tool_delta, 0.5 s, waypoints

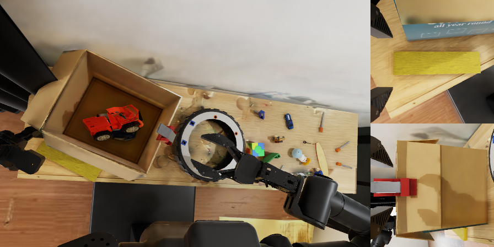R 241 708 -18, -85 35 40, -42 -1 -91, 68. L -226 922 -17, 20 98 0, -50 10 -86, 82. Camera 1019, 28 96 7, 96 -28 0

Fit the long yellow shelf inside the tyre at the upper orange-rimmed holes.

R500495487498504510460 L498500530501499499499
